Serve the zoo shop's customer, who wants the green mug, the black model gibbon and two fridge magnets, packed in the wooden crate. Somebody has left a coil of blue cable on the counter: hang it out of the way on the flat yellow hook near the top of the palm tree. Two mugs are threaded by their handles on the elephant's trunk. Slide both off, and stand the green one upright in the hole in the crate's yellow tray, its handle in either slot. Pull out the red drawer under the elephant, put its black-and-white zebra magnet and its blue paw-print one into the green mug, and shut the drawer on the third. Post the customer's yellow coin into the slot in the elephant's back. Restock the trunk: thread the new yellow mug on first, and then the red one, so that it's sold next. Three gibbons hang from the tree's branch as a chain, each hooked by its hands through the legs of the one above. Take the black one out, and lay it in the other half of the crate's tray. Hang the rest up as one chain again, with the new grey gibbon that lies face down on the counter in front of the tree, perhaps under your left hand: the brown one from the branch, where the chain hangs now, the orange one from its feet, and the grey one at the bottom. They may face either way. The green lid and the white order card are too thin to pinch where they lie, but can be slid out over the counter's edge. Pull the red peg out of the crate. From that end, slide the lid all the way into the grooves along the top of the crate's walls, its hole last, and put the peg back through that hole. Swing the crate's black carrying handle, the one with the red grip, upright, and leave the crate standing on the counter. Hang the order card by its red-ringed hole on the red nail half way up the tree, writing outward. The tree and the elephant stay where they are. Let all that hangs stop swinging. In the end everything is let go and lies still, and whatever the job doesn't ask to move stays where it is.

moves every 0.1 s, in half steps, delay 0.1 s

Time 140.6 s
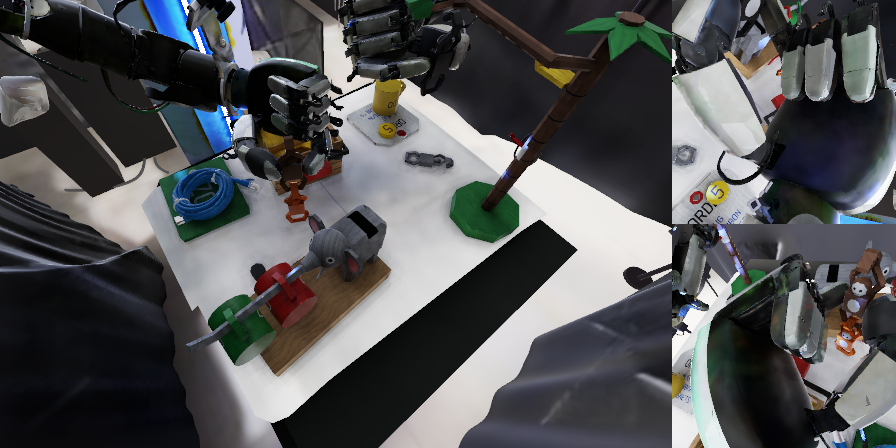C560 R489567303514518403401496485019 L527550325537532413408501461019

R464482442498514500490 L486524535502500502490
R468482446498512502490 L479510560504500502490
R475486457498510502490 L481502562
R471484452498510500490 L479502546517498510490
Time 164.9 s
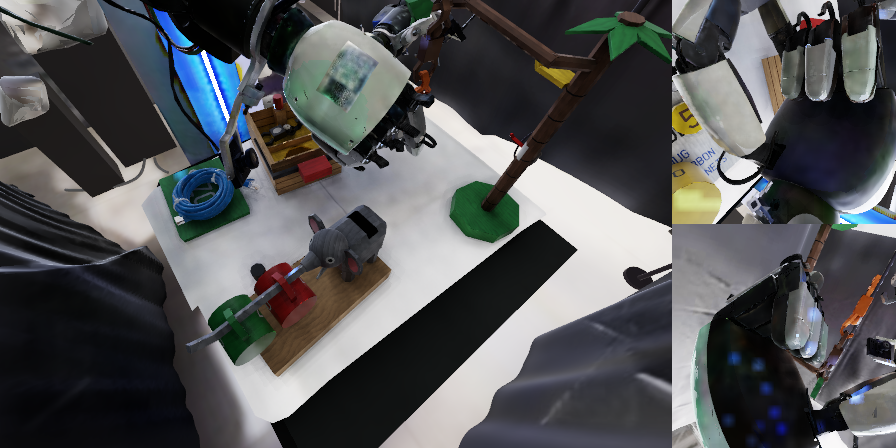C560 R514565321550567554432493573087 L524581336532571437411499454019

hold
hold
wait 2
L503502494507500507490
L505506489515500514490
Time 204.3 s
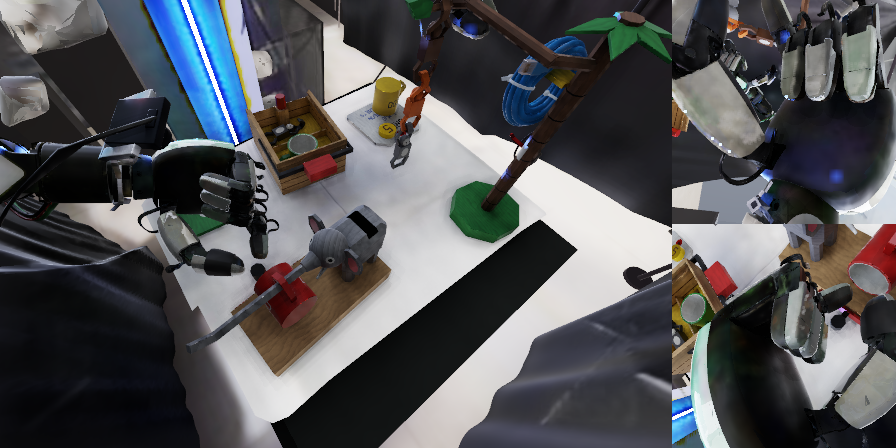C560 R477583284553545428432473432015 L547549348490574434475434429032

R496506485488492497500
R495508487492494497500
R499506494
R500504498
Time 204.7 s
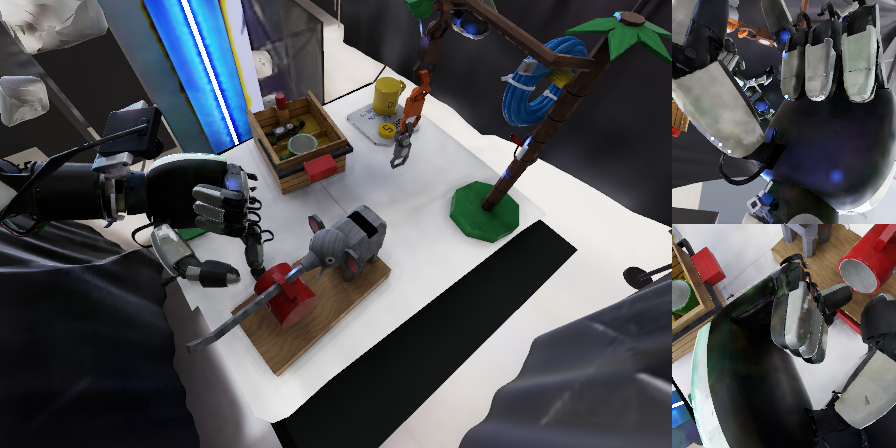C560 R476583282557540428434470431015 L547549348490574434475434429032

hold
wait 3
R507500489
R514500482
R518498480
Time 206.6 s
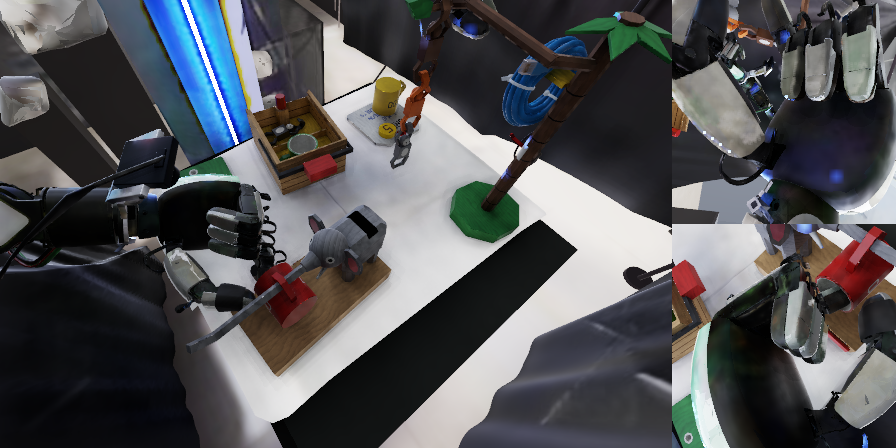C560 R480584275557539428434470431007 L547549348490574434475434429032

R500498498
hold
hold
hold
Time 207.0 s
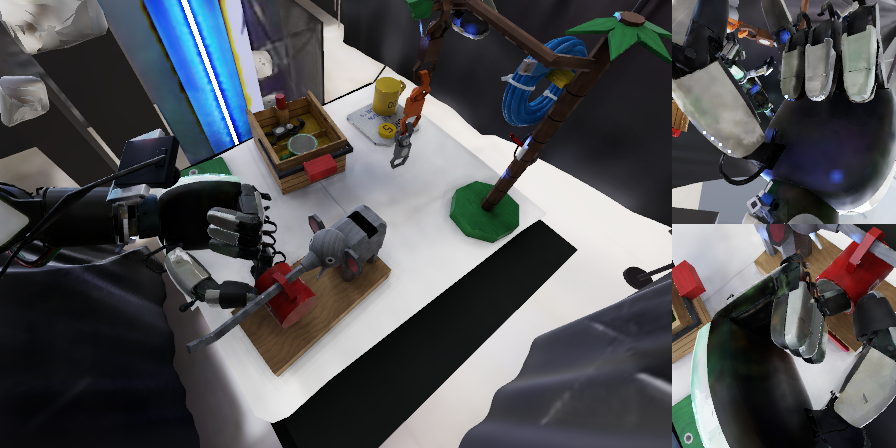C560 R481584275557539428434470431003 L547549348490574434475434429032

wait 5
R494492495502500500500
R487482492506502503500
R471484476502502504500
R454490460495502506500
R450498458493502505500
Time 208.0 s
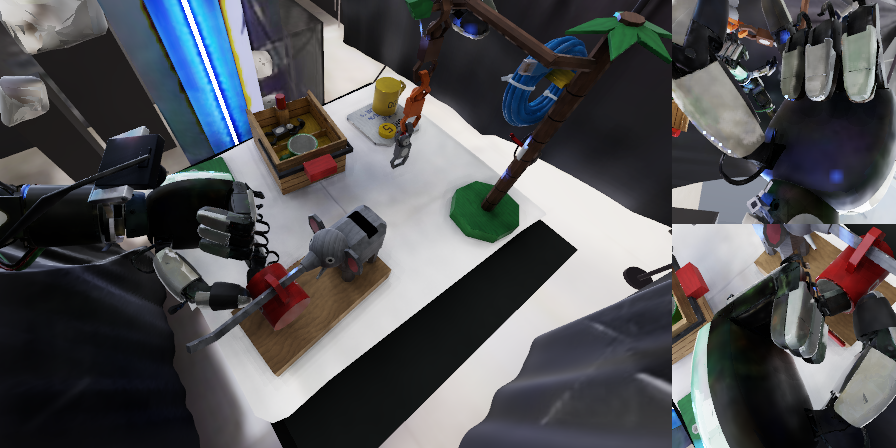C560 R478582274556542429434470431003 L547549348490574434475434429032

R449498456493502507500
R454494459491502509500
R460490459488502513500
R467488468482502520500
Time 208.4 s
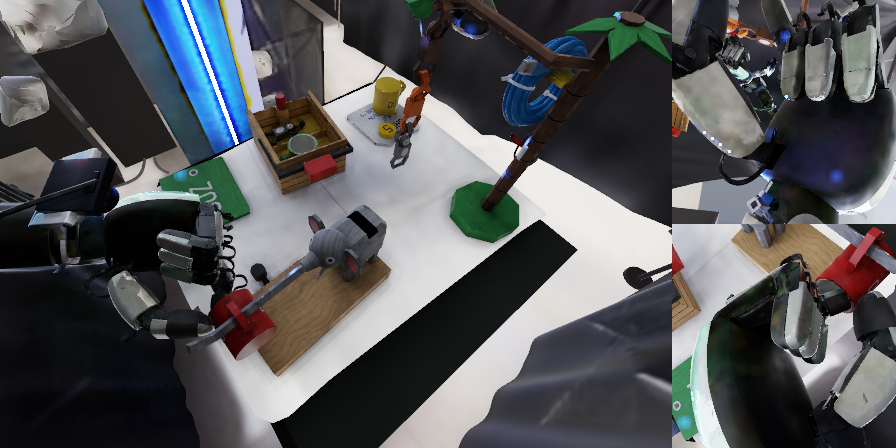C560 R470582267553542426436463433003 L547549348490574434475434429032

R474486477475500525500
R478478479471500529500
R482474482471500529500
R482466480473500525500
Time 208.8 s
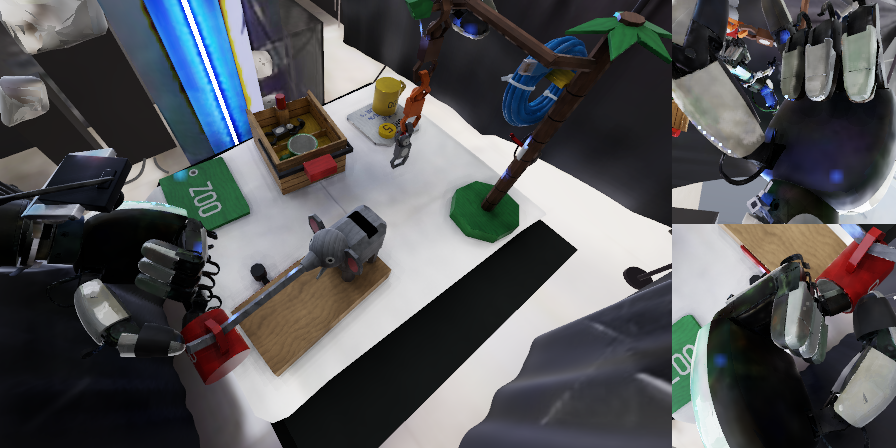C560 R464581262545539420445442440003 L547549348490574434475434429032

R480464480475500521500
R478466477484498512500
R476468477491498505500
R474476485500502502500
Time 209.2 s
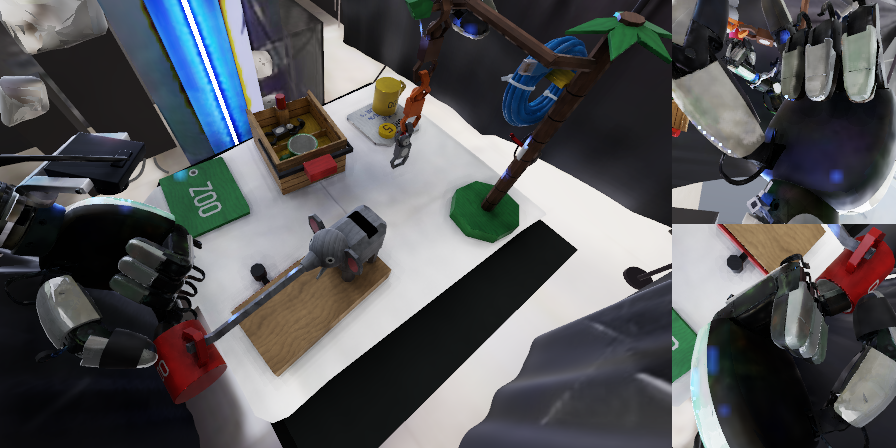C560 R461575259541535416454428448003 L547549348490574434475434429032

R473482489504504500500
R468498518516512500500
R462514546530518499500
R473512539520510500500
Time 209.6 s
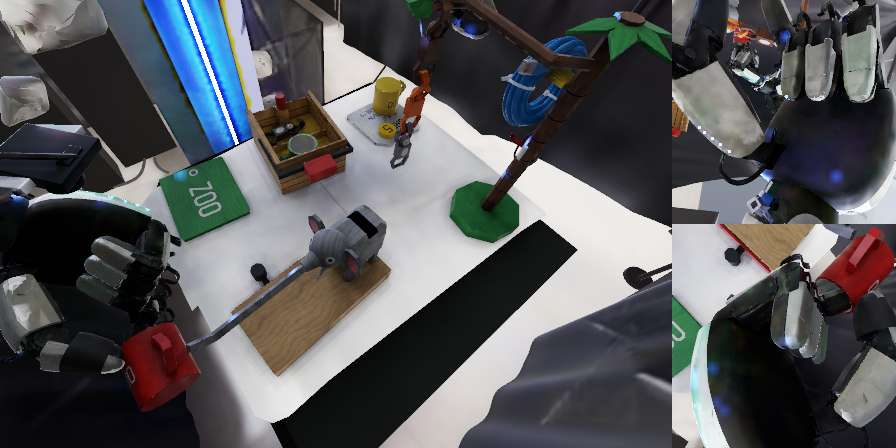C560 R456574259536541416450432446003 L547549348490574434475434429032

R477510540520510500500
R475510545528518499500
R474510553532520498500
R479510556534520500500
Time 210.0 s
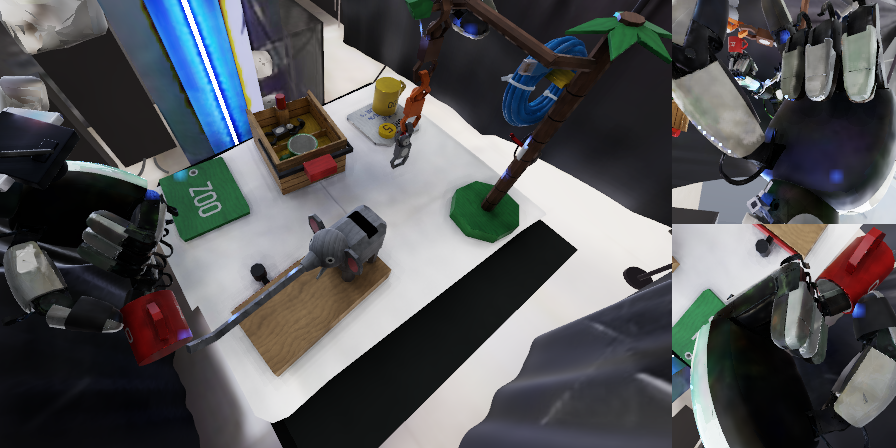C560 R451576269527557423442445439003 L547549348490574434475434429032

R482508554534522500500
R486506551530522497500
R488506549530522497500
R488506549532522500500
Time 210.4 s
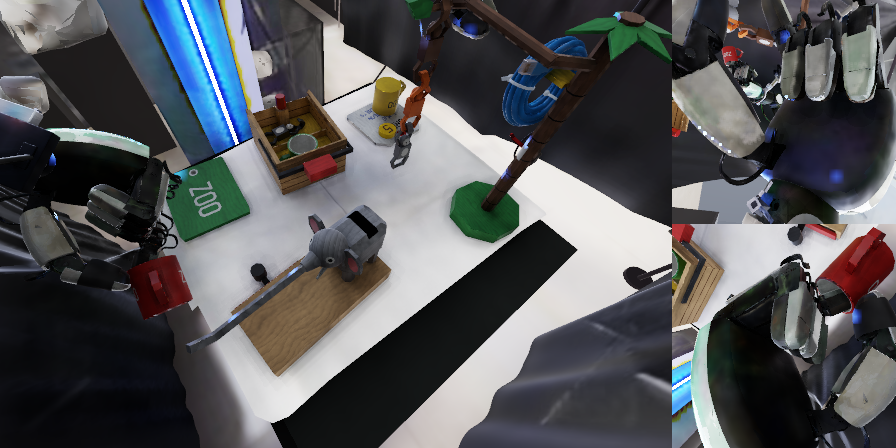C560 R449578280516574435432461438003 L547549348490574434475434429032

R493504547532524500500
R494504548530524499500
R498504548530522497500
R496504548530524497500
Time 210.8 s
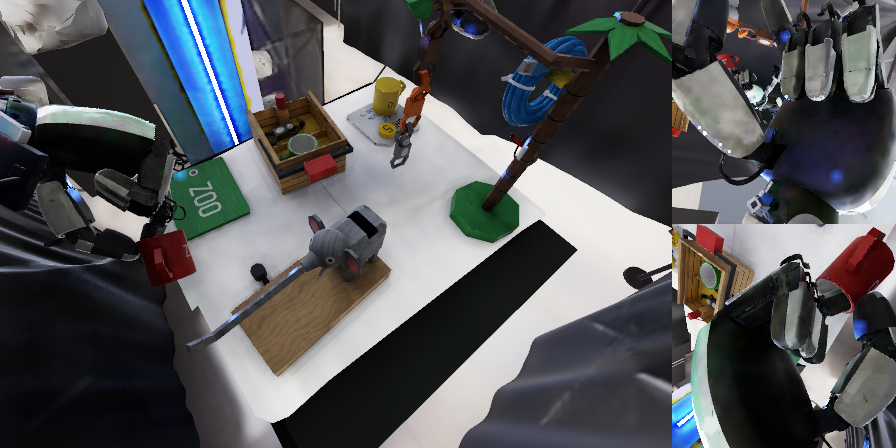C560 R448579288508586449423473442003 L547549348490574434475434429032

R497506546530524499500
R497506544530524499500
R499504544530526497500
R499506544532526500500
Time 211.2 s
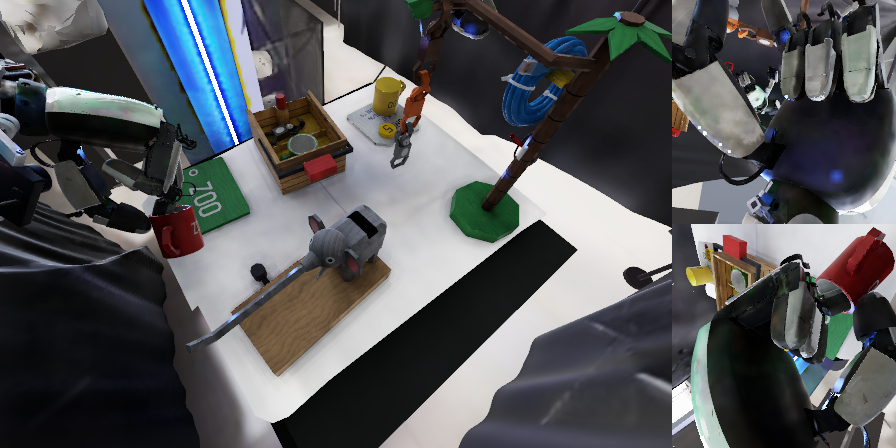C560 R448580298503596471412488453003 L547549348490574434475434429032

R497506544532526500500
R499506544529524497500
R497508544530526497500
R497510546532526500500
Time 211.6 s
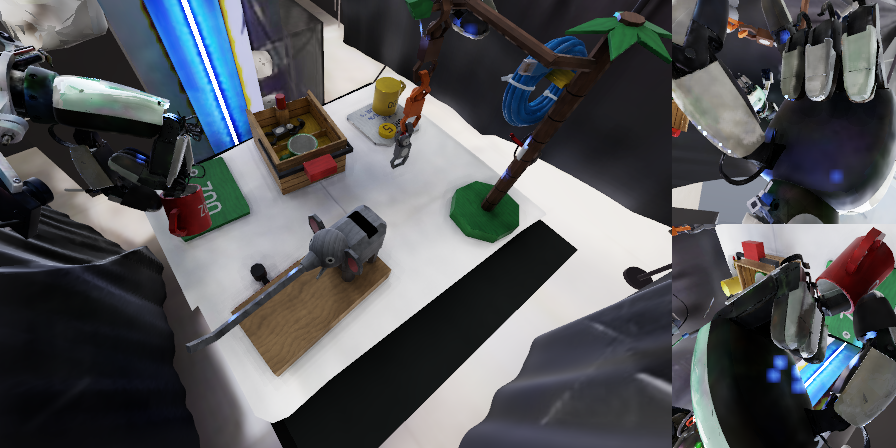C560 R449581305501599489406497466003 L547549348490574434475434429032

R497508546530526499500
R496508548530524497500
R496510548532526498500
R496510548532526498500
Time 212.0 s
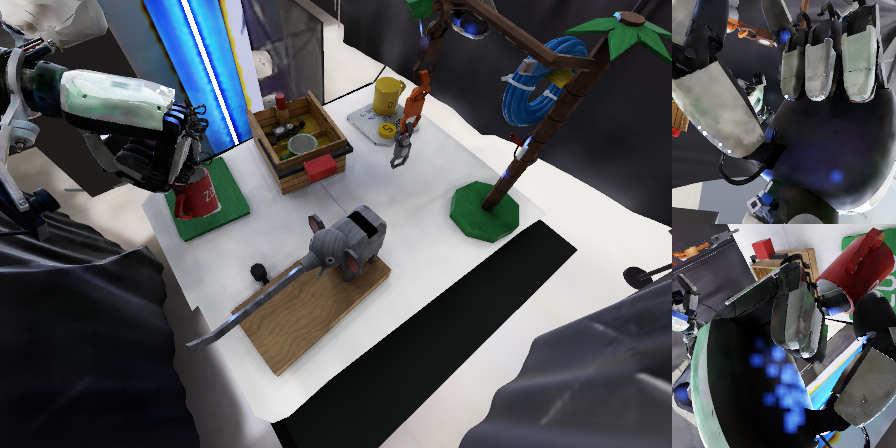C560 R449582313503599510401505484003 L547549348490574434475434429032

R495510546530524497500
R495510542527518497500
R496510534520514498500
R499506524512508499500
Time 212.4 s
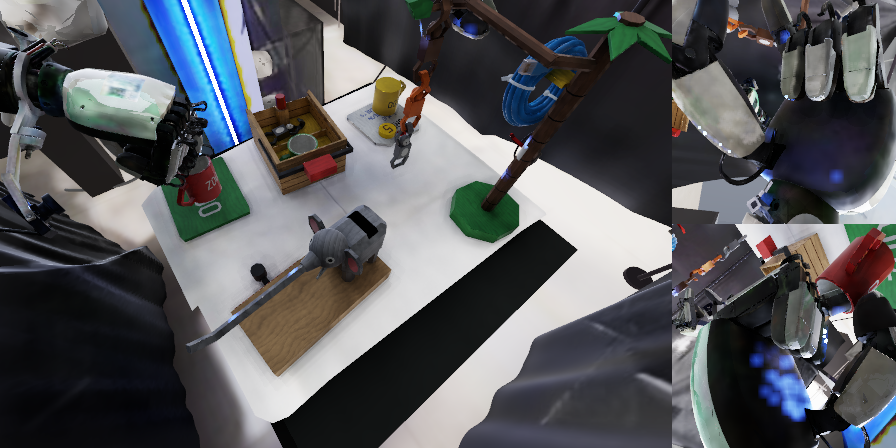C560 R448584320508596527400508501003 L547549348490574434475434429032

R498504520510508499500
R498504518512510497500
R496506520512510497500
R498506520512508499500
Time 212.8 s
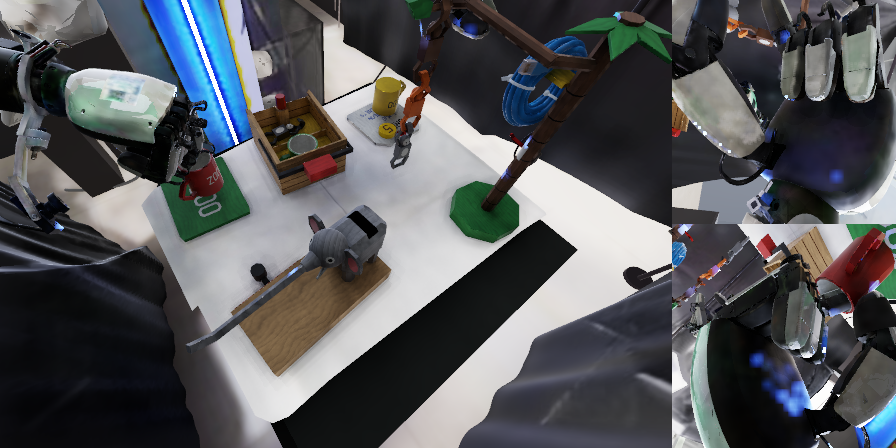C560 R448585323511594533401509508002 L547549348490574434475434429032

R497506522512508499500
R498504518510508499500
R499502512506504499500
R499502506
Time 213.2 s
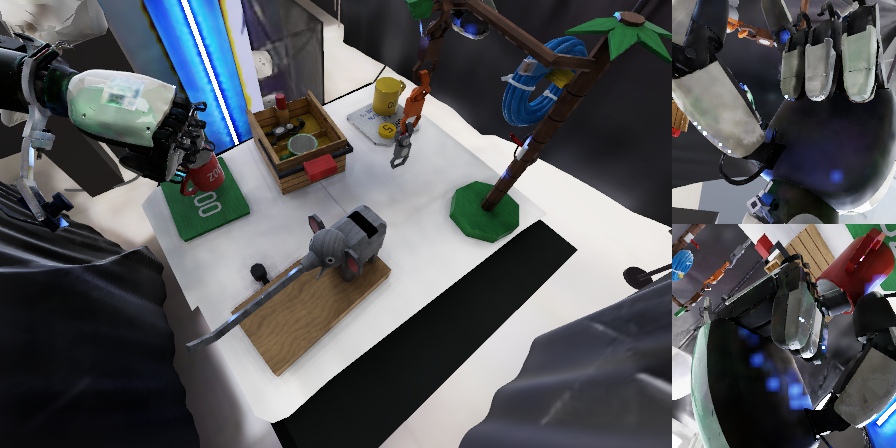C560 R447586326514591538401509514002 L547549348490574434475434429032

hold
hold
hold
hold
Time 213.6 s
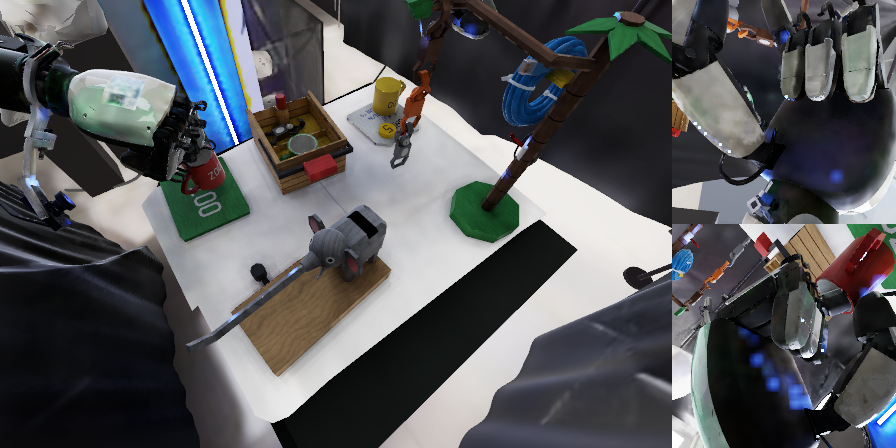C560 R447586327514591539401509514002 L547549348490574434475434429032

R500510500498500502500
R500516498498500504500
R500520500500502504500
R500514500
R500512500498500502500
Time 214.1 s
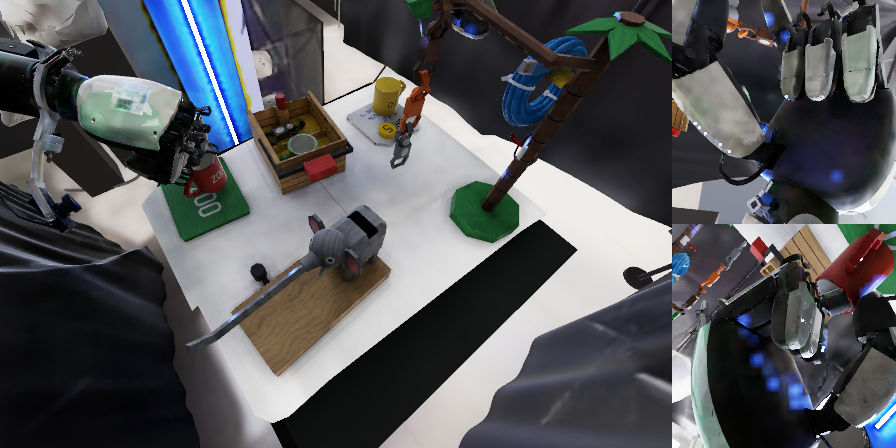C560 R448588327513592538401508514002 L547549348490574434475434429032

R502514500498500504500
R502518500
R502516500498502502500
R502510500
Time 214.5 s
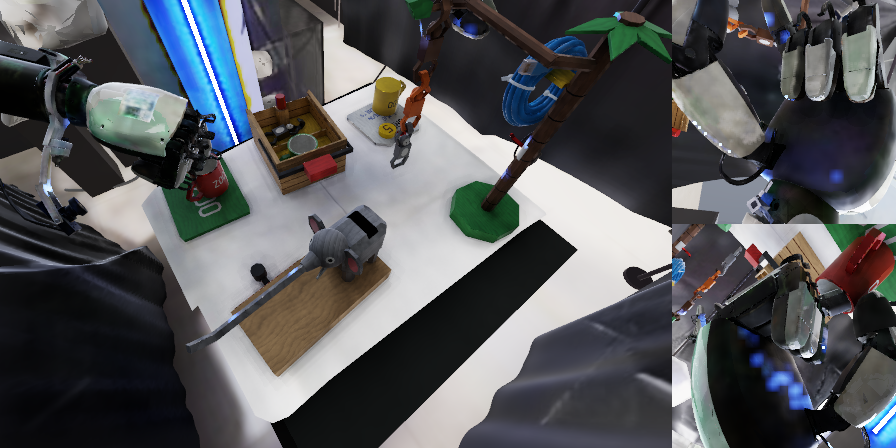C560 R448591327512593536401507514002 L547549348490574434475434429032

R500504502
R500502502500500502520
R498502502500500502520
R498502500500500502515
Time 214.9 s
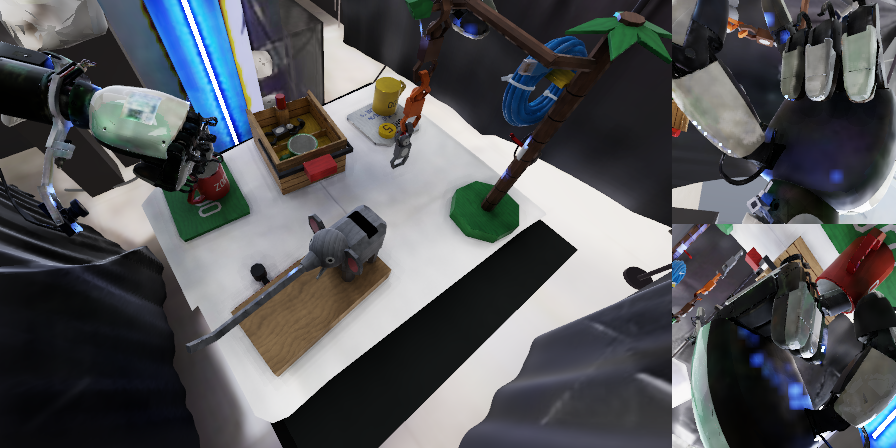C560 R448592326512593535401507515009 L547549348490574434475434429032

R500500500500500500510
R500500500500500500507
R500500500500500500506
R500500500500500500505
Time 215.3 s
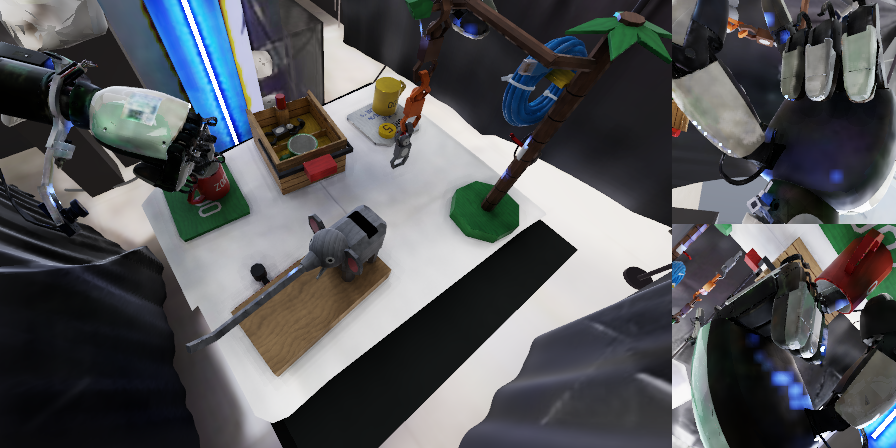C560 R448592326512593535401507515014 L547549348490574434475434429032

R500500500500500500505
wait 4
R502470500
R506440501500498498500
R514440483488490497500
R520460466478484495500
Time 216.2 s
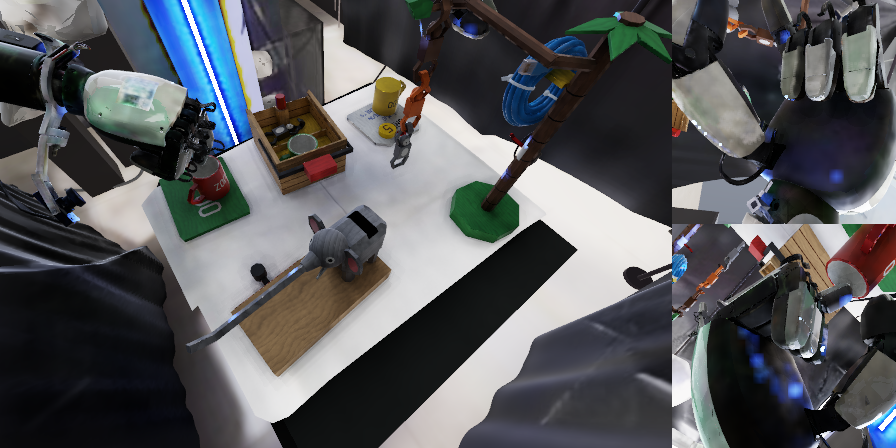C560 R449586328511592536401507513015 L547549348490574434475434429032

R525482461474480497522
R531492459472476497522
R531498457470474497518
R529502457470474495511
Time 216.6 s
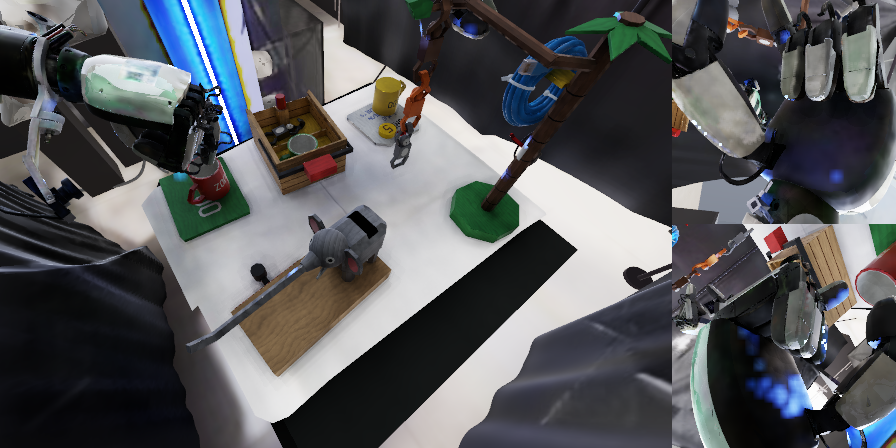C560 R454582321509597522401510496027 L547549348490574434475434429032

R525506455472474495508
R525508455474472497506
R528512453472472497505
R528516449472472497505
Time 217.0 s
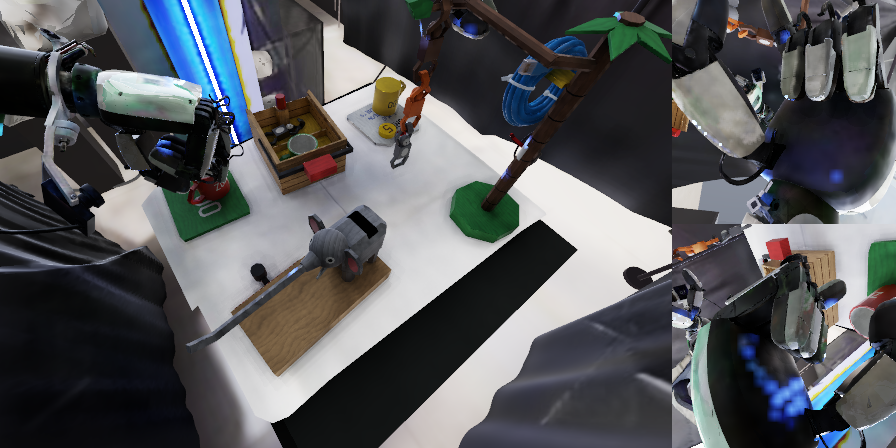C560 R458583313508600505403509476031 L547549348490574434475434429032

R530520447472472497505
R535522444472472497505
R541522444474474499505
R540522448478478499500
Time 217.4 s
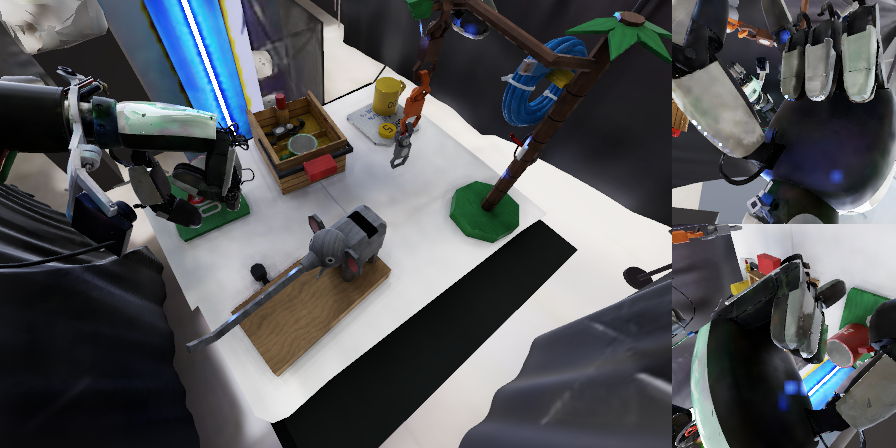C560 R464587301510598485411502455032 L547549348490574434475434429032

R535516462484482498500
R531514471488486499500
R529510475490488499500
R527508479492492499500
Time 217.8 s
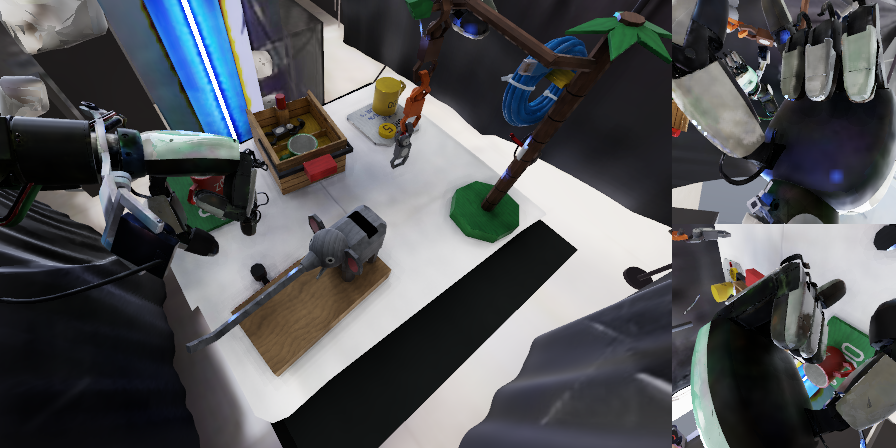C560 R469589295512597477416498446032 L547549348490574434475434429032

R522506482494494499500
R518506486496494502500
R515504490496494500500
R513504489494494499500
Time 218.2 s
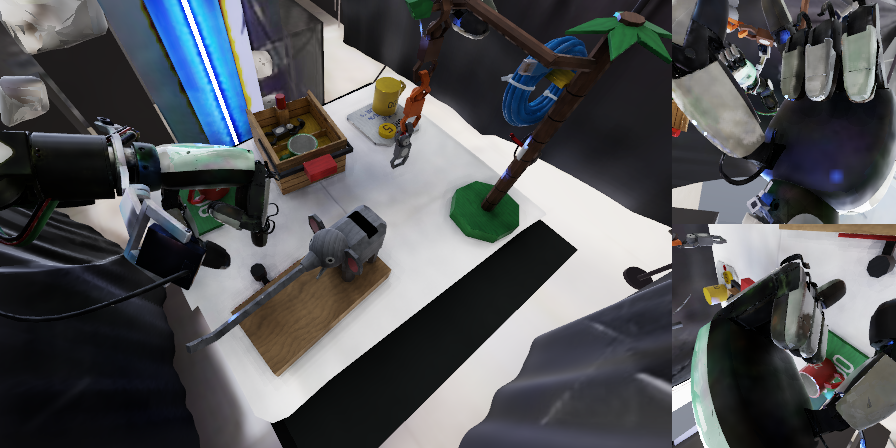C560 R472591292513596474418496443032 L547549348490574434475434429032

R513504489496494500500
R513504489496496500500
R511502491
R504502496
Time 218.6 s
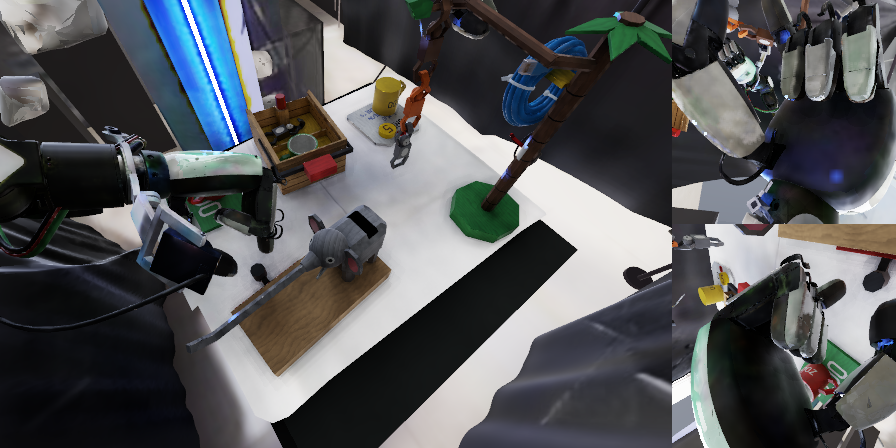C560 R474591290514595472420494441032 L547549348490574434475434429032

hold
hold
hold
R502510496
R503520494500498502500
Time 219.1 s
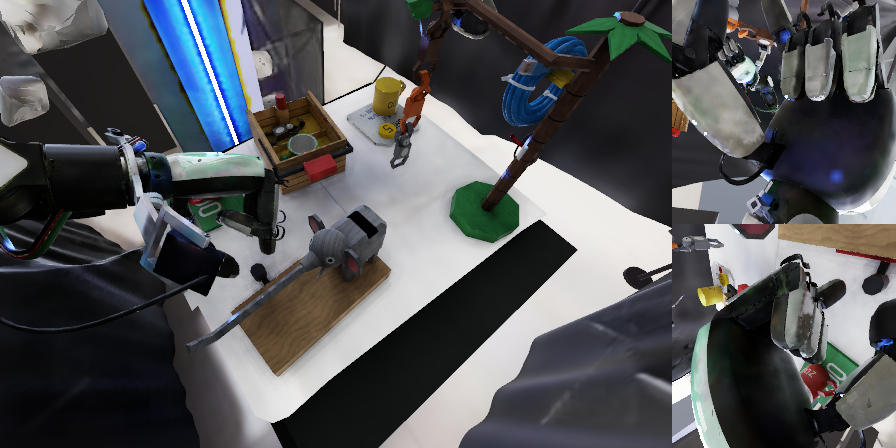C560 R475592290515595471420494441032 L547549348490574434475434429032

R500526496
R500518498
R502516498
R502514496
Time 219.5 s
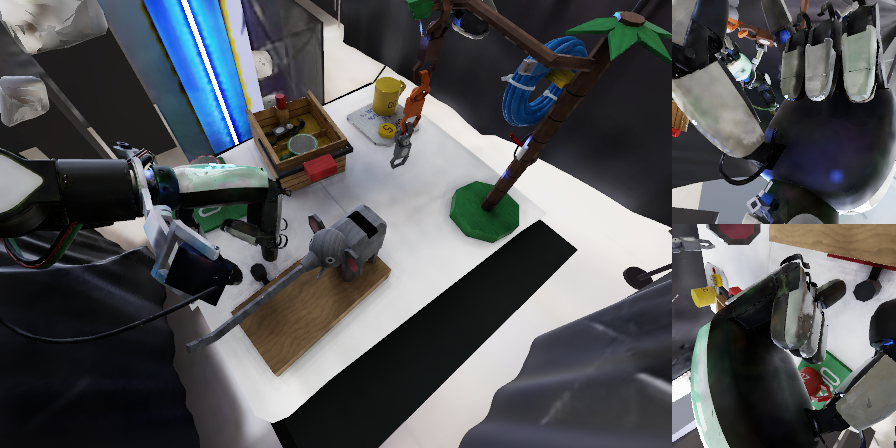C560 R475595289514595471420493440032 L547549348490574434475434429032

R502516496
R502516496
R502516498
R500510498
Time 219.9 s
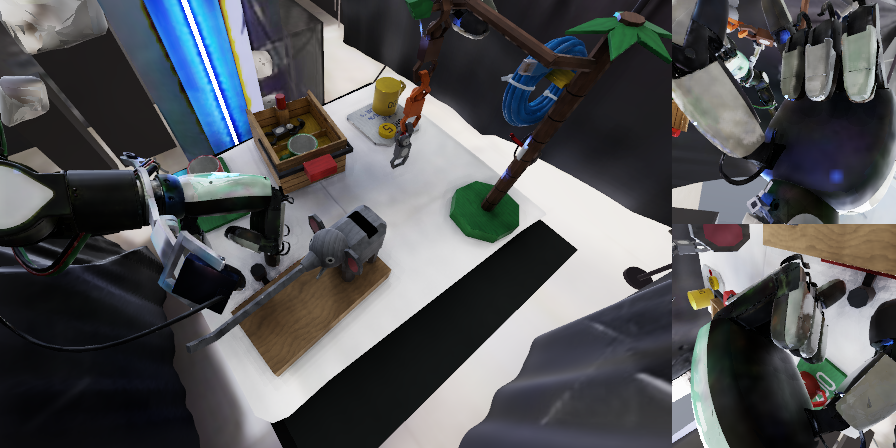C560 R476598288514595471420493440032 L547549348490574434475434429032

R500504500
R500502500500500500467
R500500500500500500467
R500500502500500500478
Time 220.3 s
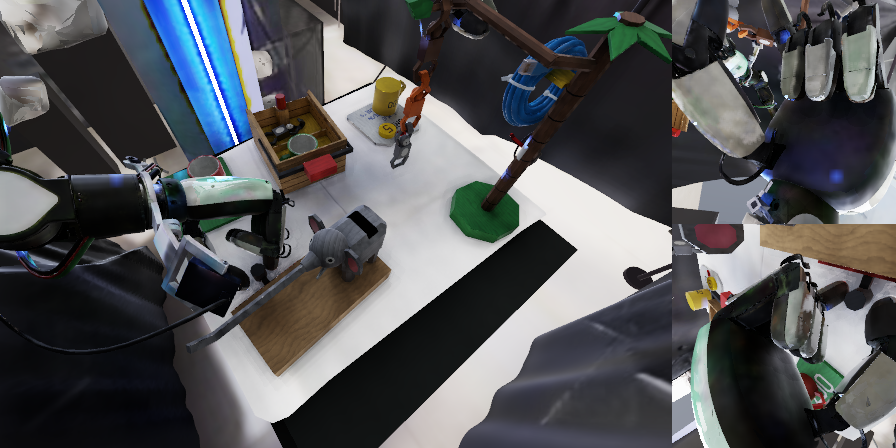C560 R476598288514595472420494440017 L547549348490574434475434429032

R500500500500500502486
R500500500500500502486
R500500500500500500486
hold
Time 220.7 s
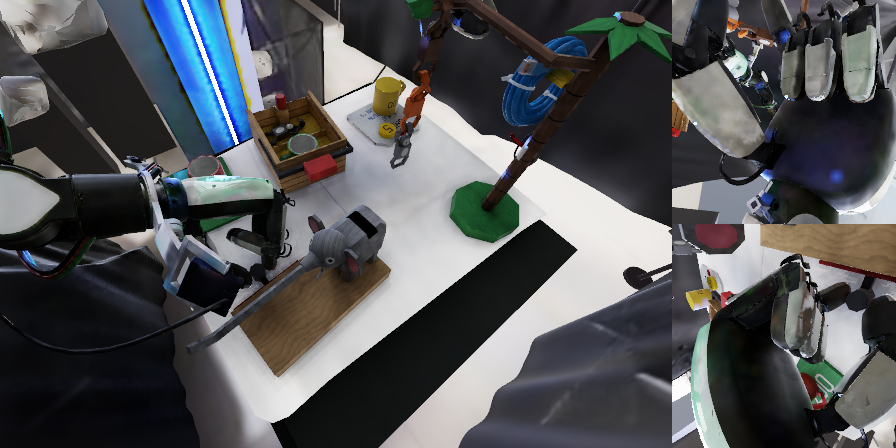C560 R476598288514595472420493440017 L547549348490574434475434429032

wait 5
R482500516
R466500534
R454500547
R454500547
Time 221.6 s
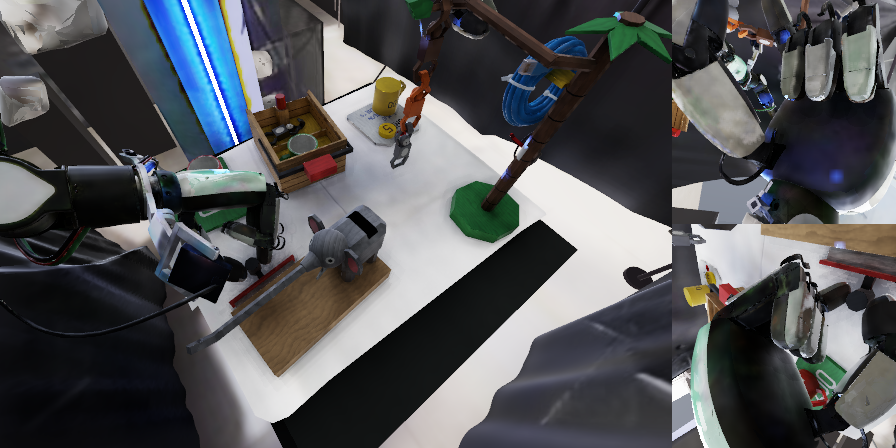C560 R473598291515594470420493440017 L547549348490574434475434429032

R466500534
R473500527
R475500523
R477500524
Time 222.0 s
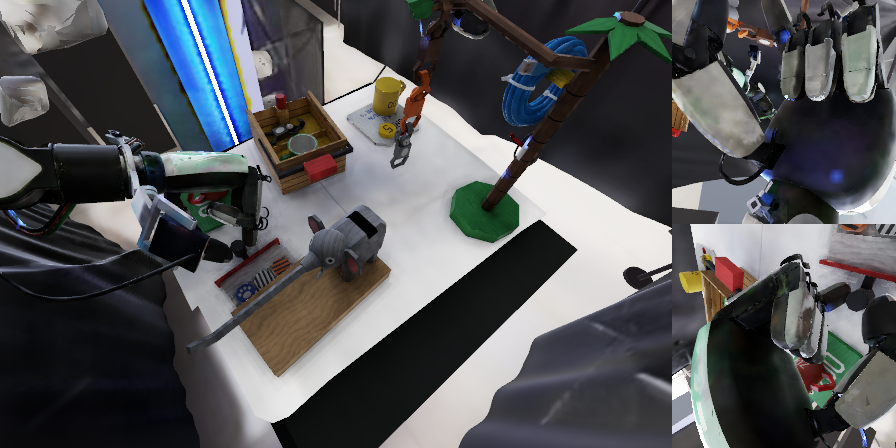C560 R468598297514595471420493440017 L547549348490574434475434429032

R480500520
R482500516
R484500514
R484500512
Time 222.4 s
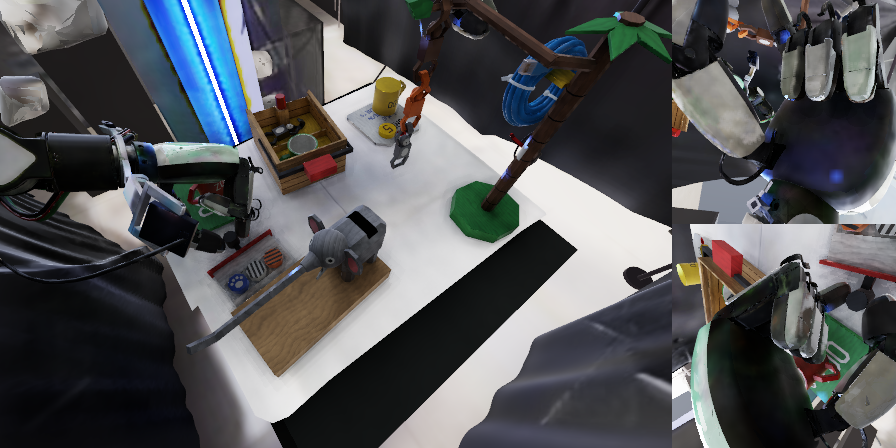C560 R465598301514595471420493440017 L547549348490574434475434429032

R484500512
R486500513
R489500509
R494500503
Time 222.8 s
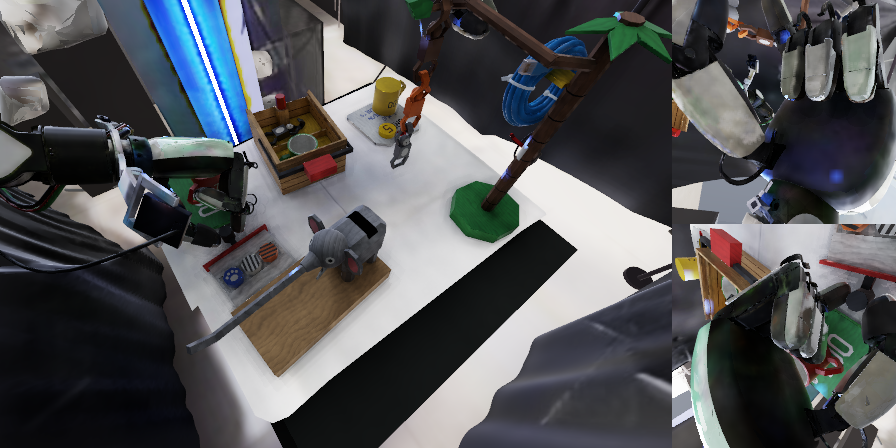C560 R463598303514595471420493440017 L547549348490574434475434429032

R496500502500500502521
R496500500500500502521
R498500500500500502518
R498500500500502500511
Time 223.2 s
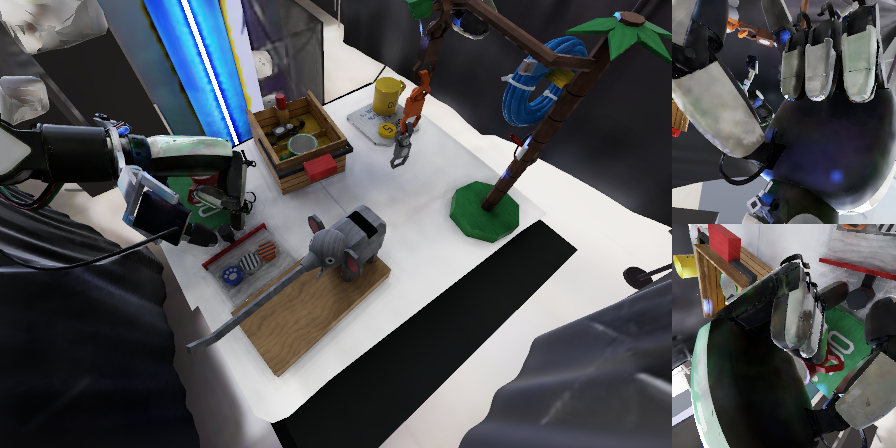C560 R462599303513595471421493439026 L547549348490574434475434429032

R500500500500502500508
R500500500500500500506
R500500500500500500505
R500500500500500500505
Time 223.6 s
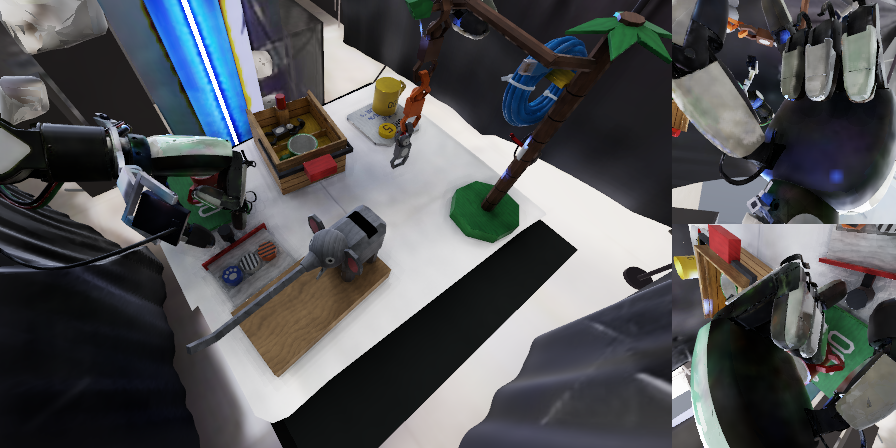C560 R462598303513595471420493440029 L547549348490574434475434429032

R500500500500500500505
R500500500500500500505
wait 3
R502476496502504500500
R505450493506508501500
R510456481510520499500
R511478473516530500500
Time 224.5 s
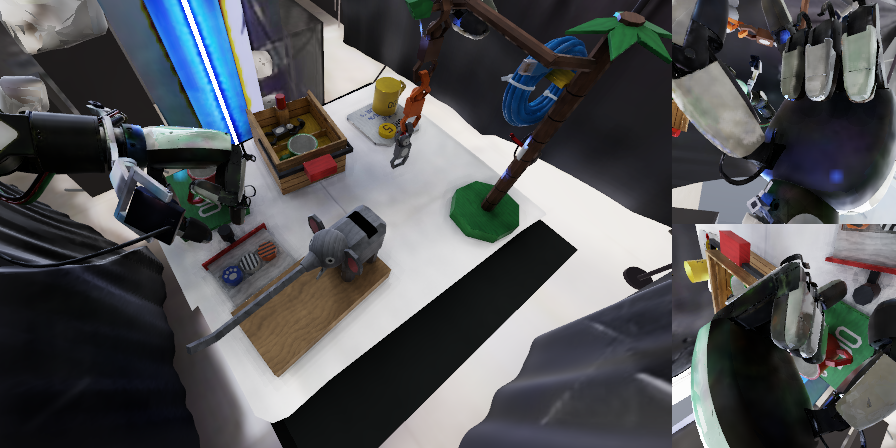C560 R463594303511596475418495443029 L547549348490574434475434429032

R507498473520536504500
R509500473520536504500
R511500475522534503500
R511500477522534503500
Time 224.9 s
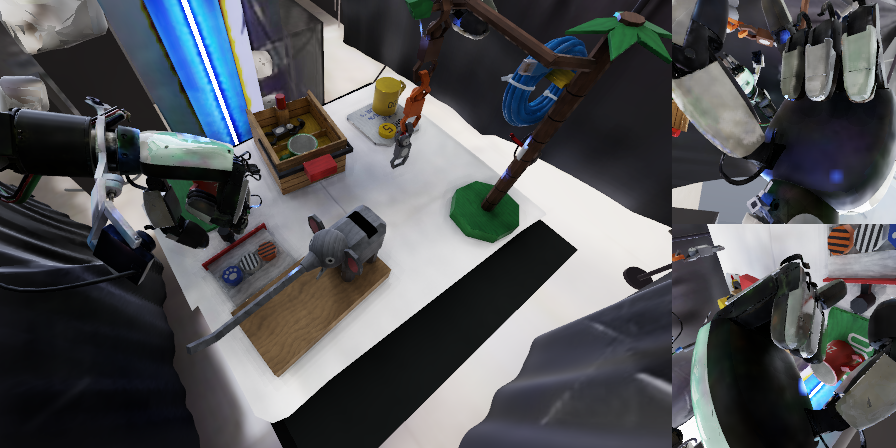C560 R464592299504599487407499464029 L547549348490574434475434429032

R509500475520534504500
R509500475520534504500
R511500473522534503500
R511502473522534503500
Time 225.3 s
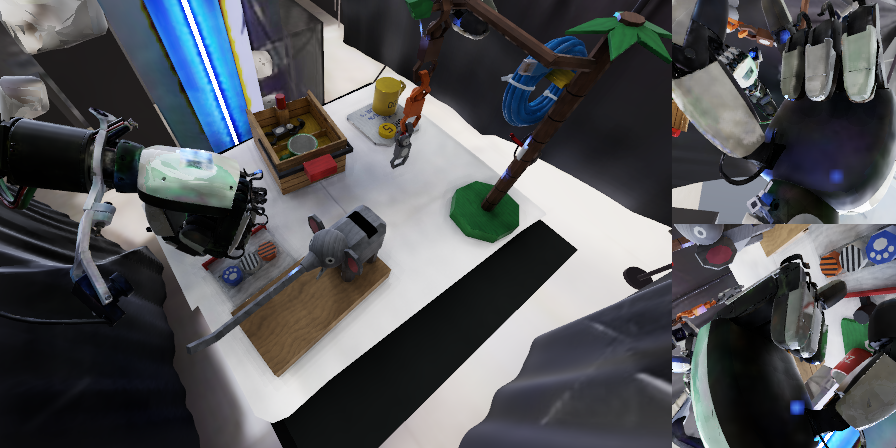C560 R465592294500600505400500490029 L547549348490574434475434429032

R509502475518532504500
R508502479514528504500
R508500483512522503500
R508500485514520502500
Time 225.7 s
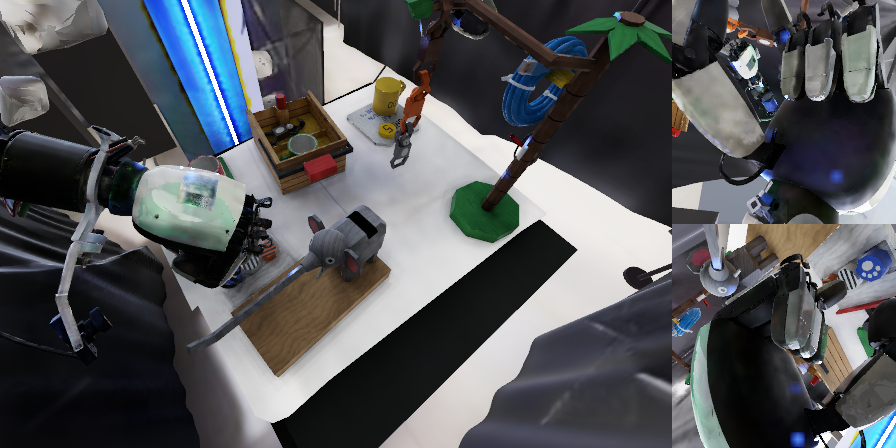C560 R466592290500598517401498510029 L547549348490574434475434429032

R508500485512520501500
R506502483512522503500
R505500489508514503500
R505500493
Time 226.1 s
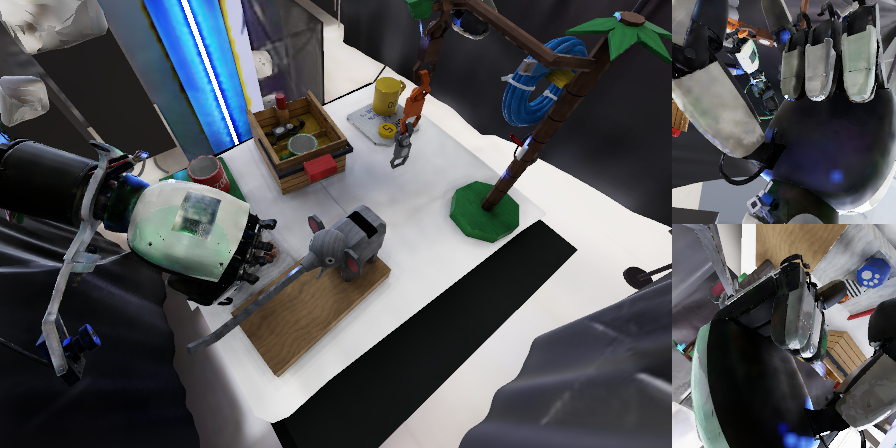C560 R467592287501597525403495523029 L547549348490574434475434429032

R504500498
hold
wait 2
R502512500
R500520500
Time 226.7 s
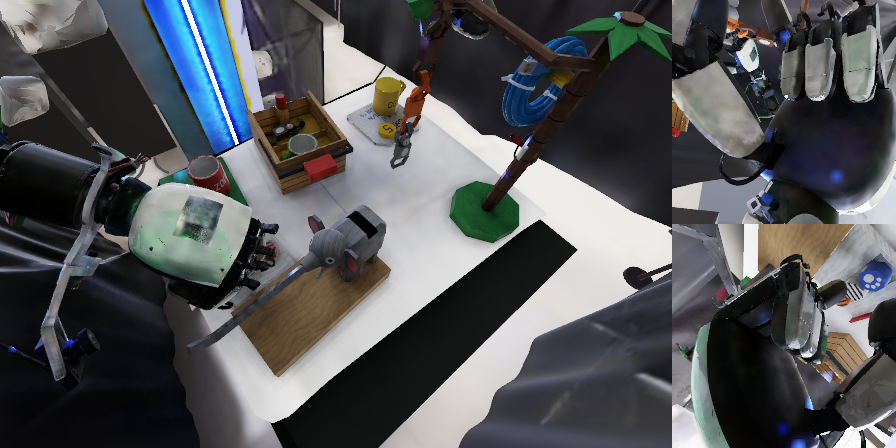C560 R468592287501597524403495523029 L547549348490574434475434429033

R498524504
R499516506
R500514504
R500516502
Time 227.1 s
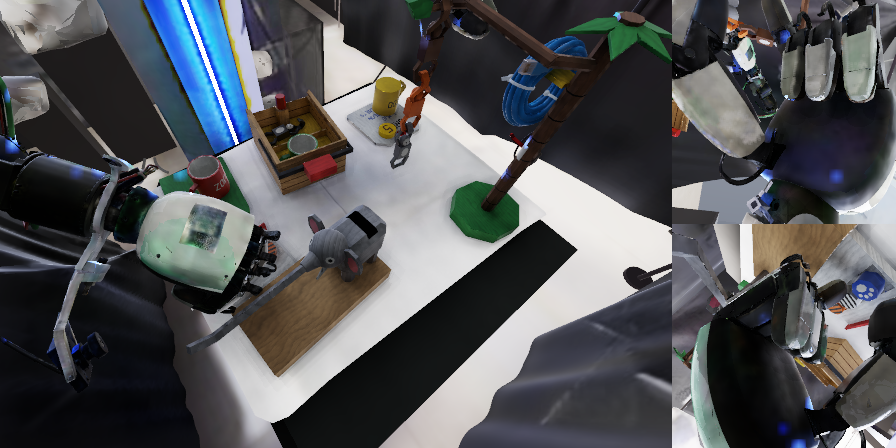C560 R467596287501597525403495523029 L547549348490574434475434429033

R500518502500500502500
R502518502
R502512502
R500510504
